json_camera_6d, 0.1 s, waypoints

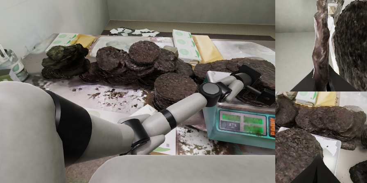R 604 -157 428, -8 -6 100, 100 -6 7, 0. L 455 -56 520, 90 -20 39, -12 74 66, 9. Base. Camera 628, 0 -70 -72
{"right": {"position": [0.604, -0.157, 0.428], "rotation": [-0.060, -0.996, -0.066, 0.995, -0.065, 0.071], "gripper": 0.000}, "left": {"position": [0.455, -0.056, 0.520], "rotation": [0.418, 0.645, -0.639, -0.122, 0.737, 0.665], "gripper": 0.009}, "base": [0.000, 0.000, 0.000]}

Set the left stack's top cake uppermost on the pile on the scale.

{"right": {"position": [0.605, -0.156, 0.428], "rotation": [-0.066, -0.996, -0.062, 0.995, -0.070, 0.069], "gripper": 0.000}, "left": {"position": [0.455, -0.039, 0.541], "rotation": [0.421, 0.649, -0.634, -0.248, 0.754, 0.608], "gripper": 0.025}, "base": [0.000, 0.000, 0.000]}
